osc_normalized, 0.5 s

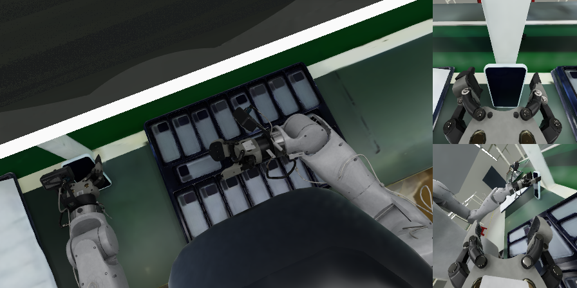R 333 -37 217, 5 100 6, 72 0 -70, 104. L 492 305 122, 94 1 -33, 1 -100 1, 106. Camera 191 18 1015, 23 -9 -97, -39 -92 0

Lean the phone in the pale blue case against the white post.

[0.000, 0.000, 0.000, 0.000, 0.000, 0.000, -0.72, -0.151, 0.002, 0.115, 0.000, 0.000, 0.000, -0.76]
